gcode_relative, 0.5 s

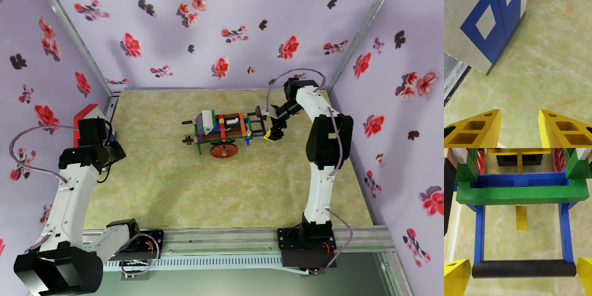R 428 -190 101, -5 58 -81, 100 9 1, 93. L 262 376 188, 50 29 -82, 51 -86 1, 33. Camera -106 -5 847, 50 -1 -86, -1 -100 0

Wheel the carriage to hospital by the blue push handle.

T1 G91 G1 X0.0 Y0.0 Z0.0 A0.0 B0.0 C0.0 S89.5
T2 G91 G1 X-0.5 Y0.4 Z-0.3 A0.1 B0.1 C0.2 S32.9
